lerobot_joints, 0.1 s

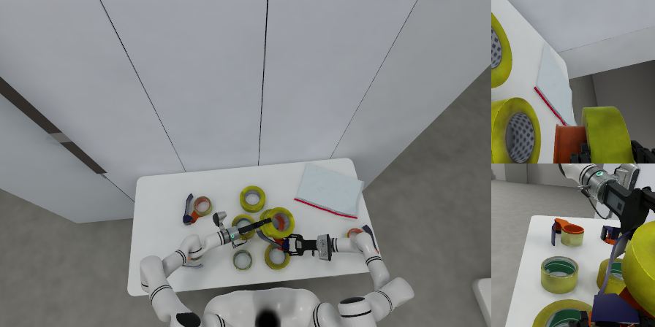R joints 10 88 -112 -61 -58 -69 57, 275 -136 116, 17 86 -48, 98 -12 13, 51. L joints -39 -90 156 67 -17 35 -114, 367 -46 188, 30 -92 -25, -9 -29 95, 47. Camera 59 47 1397, 45 -2 -90, -8 -100 -2
{"right_j1.pos": 9.6, "right_j2.pos": 88.2, "right_j3.pos": -112.4, "right_j4.pos": -61.0, "right_j5.pos": -57.7, "right_j6.pos": -69.2, "right_j7.pos": 57.4, "right_grip.pos": 82, "left_j1.pos": -38.6, "left_j2.pos": -90.3, "left_j3.pos": 156.5, "left_j4.pos": 66.9, "left_j5.pos": -16.7, "left_j6.pos": 34.7, "left_j7.pos": -114.1, "left_grip.pos": 75}

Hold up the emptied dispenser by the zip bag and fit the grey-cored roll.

{"right_j1.pos": 9.6, "right_j2.pos": 88.2, "right_j3.pos": -112.4, "right_j4.pos": -61.0, "right_j5.pos": -57.8, "right_j6.pos": -69.2, "right_j7.pos": 57.5, "right_grip.pos": 16, "left_j1.pos": -38.2, "left_j2.pos": -90.1, "left_j3.pos": 156.2, "left_j4.pos": 67.8, "left_j5.pos": -15.2, "left_j6.pos": 33.1, "left_j7.pos": -111.1, "left_grip.pos": 4}
